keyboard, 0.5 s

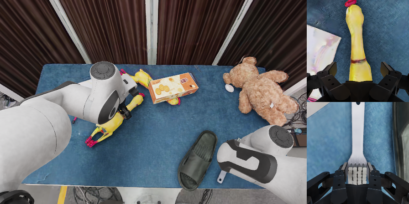R 351 864 96, -3 100 -4, -85 0 53, 36. L -142 797 283, -1 100 0, 65 0 -76, 85. Camera 890, 0 93 37, 100 0 0

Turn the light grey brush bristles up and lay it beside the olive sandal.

R> r6 z25 L> a1 f33 w1
